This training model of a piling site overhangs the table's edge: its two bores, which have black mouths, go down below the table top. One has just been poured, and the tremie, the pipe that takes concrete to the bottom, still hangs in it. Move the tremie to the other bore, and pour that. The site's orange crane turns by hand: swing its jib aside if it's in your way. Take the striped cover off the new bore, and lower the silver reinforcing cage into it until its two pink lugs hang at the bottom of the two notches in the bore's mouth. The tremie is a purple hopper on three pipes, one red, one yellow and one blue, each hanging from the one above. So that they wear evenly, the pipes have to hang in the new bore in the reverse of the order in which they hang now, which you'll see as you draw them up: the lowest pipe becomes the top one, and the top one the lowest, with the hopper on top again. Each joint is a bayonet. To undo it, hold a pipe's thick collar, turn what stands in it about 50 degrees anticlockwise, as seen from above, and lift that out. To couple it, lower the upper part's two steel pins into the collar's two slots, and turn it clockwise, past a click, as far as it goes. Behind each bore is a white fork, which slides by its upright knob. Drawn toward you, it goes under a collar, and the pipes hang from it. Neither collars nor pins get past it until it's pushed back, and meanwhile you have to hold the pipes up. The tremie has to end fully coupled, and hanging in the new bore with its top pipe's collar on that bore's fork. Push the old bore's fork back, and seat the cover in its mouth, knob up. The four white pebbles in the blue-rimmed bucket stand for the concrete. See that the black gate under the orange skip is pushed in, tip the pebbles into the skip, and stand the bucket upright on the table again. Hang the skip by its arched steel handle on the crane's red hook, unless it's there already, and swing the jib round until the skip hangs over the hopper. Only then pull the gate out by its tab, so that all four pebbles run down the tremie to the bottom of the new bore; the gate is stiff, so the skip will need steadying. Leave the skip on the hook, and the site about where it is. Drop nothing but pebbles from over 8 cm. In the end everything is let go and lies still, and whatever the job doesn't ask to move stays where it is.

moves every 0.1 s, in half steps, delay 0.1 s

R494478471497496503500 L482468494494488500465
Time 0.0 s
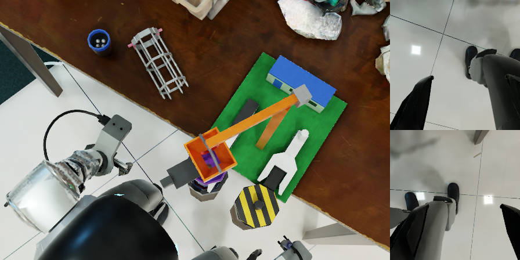C576 R538797247527593526563504423077e509712225 L448798312522594526584495446077e434710283

R486456444493494504500 L461436489489476499465
R484416421493488504500 L457384493486466493478
R484394421495484504500 L462354499487462488500
R491372420504476499500 L476330500496478477500
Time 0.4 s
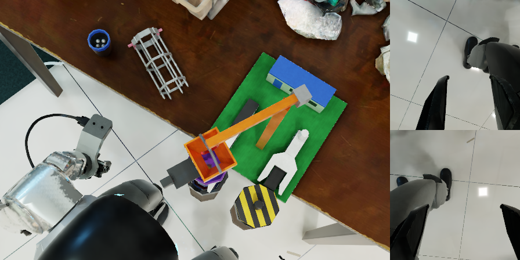C576 R534790232523595520567500426077e502709208 L438787308517596522592492461043e420706272

R493362431514472498500 L493320504508494467500
R514346467537460484500 L515314511524516458500
R528336502557452474500 L532312512535530451500
R546332534574446463500 L552314508534534441500
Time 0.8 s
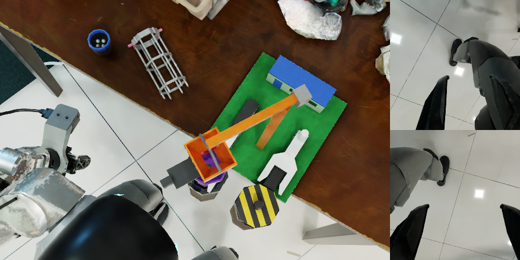C576 R531768217518593531580504440077e497693188 L434758305533591524590477463043e406691261

R550336542577446460500 L562316499527532434500
R543336547575444461500 L581340477499522426500
R532336543570444465500 L592362457478516423500
R505342564564444476500 L601390439454512423500
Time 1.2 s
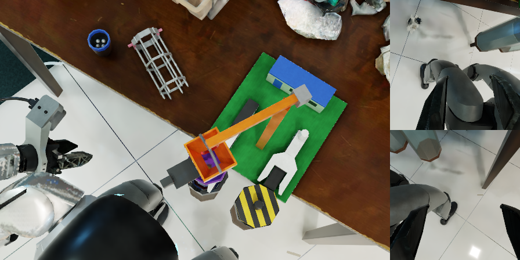C576 R536742224515566574596508473077e495683182 L445730302569569523569448449043e400676255

R487350583559446486500 L597408429443508428500
R466360607551448495500 L596418425437506430500
R455368619545450500500 L596420422434506430500
R446376624541452504500 L595424426438506435500
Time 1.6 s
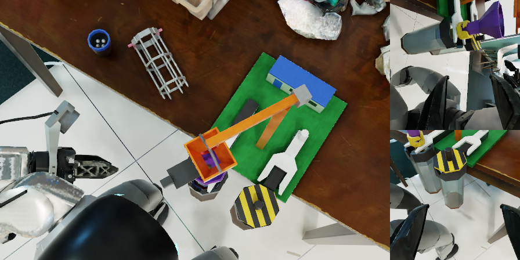C576 R532718239490537592600505508077e501681183 L462714291593537502535412469043e400677257

R444380625539452506500 L590430430442506439500
R447394615535456507500 L577450449459504459500
R447408607529460509500 L565470465475504474500
R457440582519476507500 L538484480488502489500
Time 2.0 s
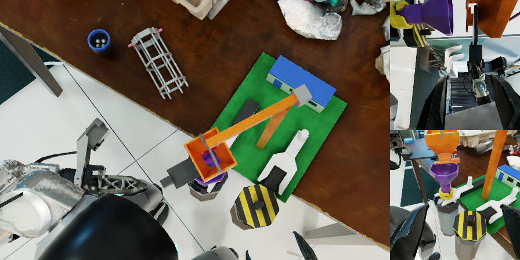C576 R523699261462516591592501539077e511681186 L476705281600505493505400496043e403684257

R465470560508488506500 L518490490493502495500
R481492530502498506500 L503492495
R491494514 L502492499
R500494503 L500492497
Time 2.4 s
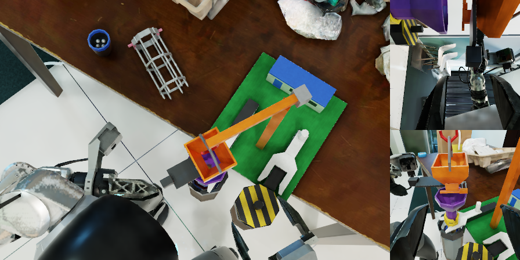C576 R518694271454509588589502546077e518683191 L480704280600502492502400500043e404687257

R501492502 L500494497
R503492500 L500494497
R503492500 L500494497
R503492500 L500494497
R503492500 L500494497
R503492500 L500494497
R503492500 L500494497
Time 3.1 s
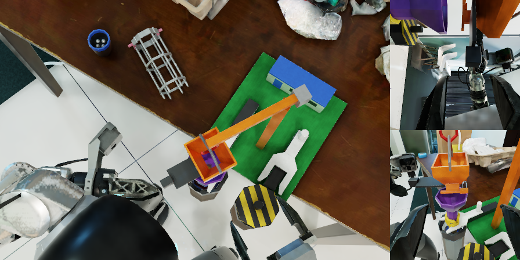C576 R517695271454509588589503546077e518683191 L480704280600502492502400500043e404687257

R501494502 L502496499
hold
hold
hold
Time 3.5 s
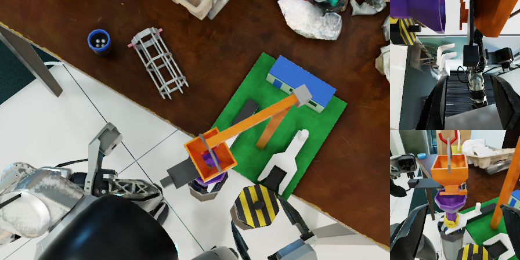C576 R518694271454508588589502546077e519683191 L480704279600502492502400500043e404687257

R473498524
R447500546500498500500
R428504560
R429512562496496498500
R439516561494498500500
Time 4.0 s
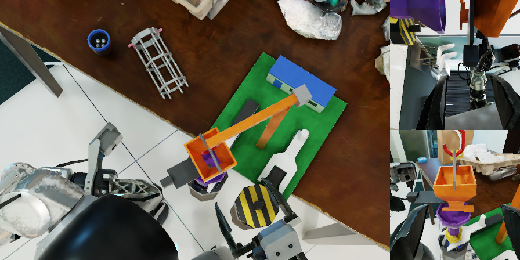C576 R510692279454507588589501546077e522686195 L480704279600502492502400500043e404687257

R449520560493498501500
R460522551493498501500
R466522543493500501500
R478520524
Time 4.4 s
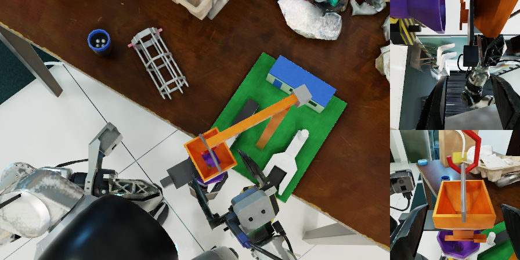C576 R502693290453507588588501547077e526693204 L480704279600502492502400500043e404687257

R488514510
R496508501499498498460 L512496505502492499500
R497502500500498497460 L526494512502486499500
R498500501502498496460 L530494513500486500500
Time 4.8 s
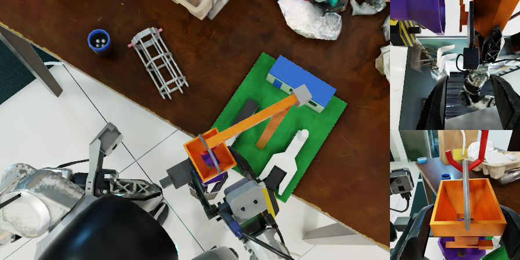C576 R500695292453509588588503547062e526695207 L481703280600501494501400500043e405687257

R498500501502500496460 L525496510500490500500
R498500501502500499460 L515496505500494500500
R498500501502500499460 L507498502
Re506494500 L502500499500500500460
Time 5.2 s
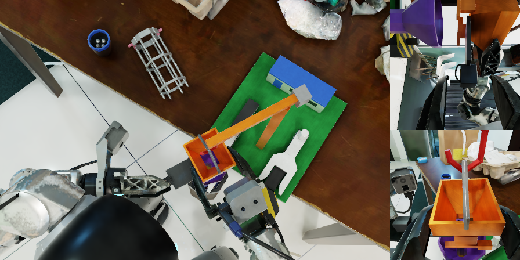C576 R500695292453509588588503547061e527695207 L485703282600501500501400500043e407690255

L502500499500500500460
L502500499500500500471
L502498499500500500485
L502496499500500500485
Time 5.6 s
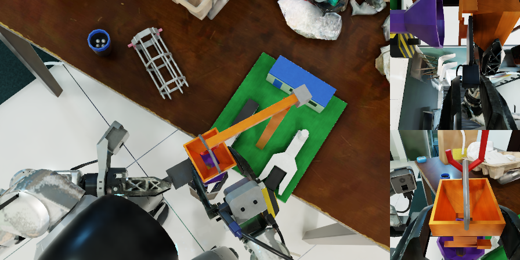C576 R500695292453509588588502547061e527694207 L485703282600502501502400500016e407690254

L502496499500500497485
hold
hold
hold
